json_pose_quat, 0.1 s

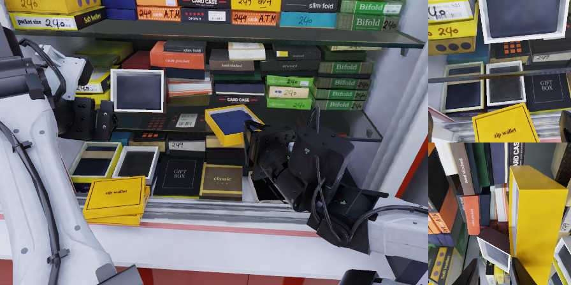R 241 -32 264, 89 46 6, 5 2 -100, 24. L 188 274 292, 85 2 -53, 1 -100 -4, 98. Camera -228 -1 538, 83 7 -55, 10 -99 2
{"right": {"position": [0.241, -0.032, 0.264], "rotation": [0.620, -0.586, 0.356, -0.381], "gripper": 0.024}, "left": {"position": [0.188, 0.274, 0.292], "rotation": [0.017, -0.875, 0.006, -0.484], "gripper": 0.098}}

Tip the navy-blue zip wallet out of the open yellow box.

{"right": {"position": [0.231, -0.039, 0.243], "rotation": [0.607, -0.600, 0.363, -0.374], "gripper": 0.045}}
